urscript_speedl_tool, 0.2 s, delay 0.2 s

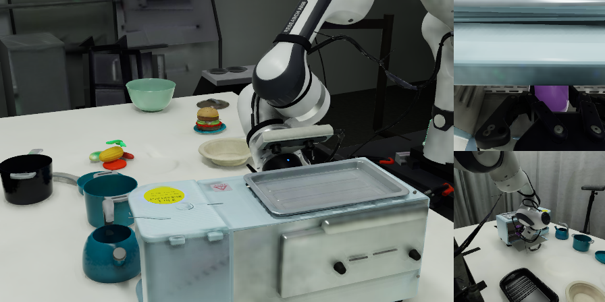R 143 490 848, 26 50 -83, -95 0 -30, 53. Camera 578, 0 36 93, 100 0 0

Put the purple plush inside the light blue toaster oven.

speedl(in_tool([0.000, 0.000, 0.000, 0.00, 0.00, 0.00]), a=5)
rq_move(0)
